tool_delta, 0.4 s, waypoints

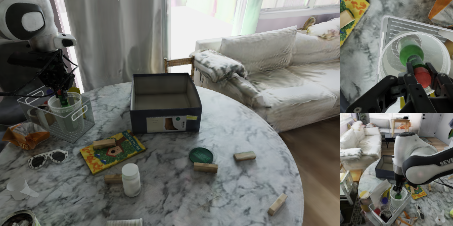R -379 412 679, 0 100 -1, -97 1 24, 24. Camera 576, 1 58 81, 100 -2 0

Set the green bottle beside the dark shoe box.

R499499400500500500476
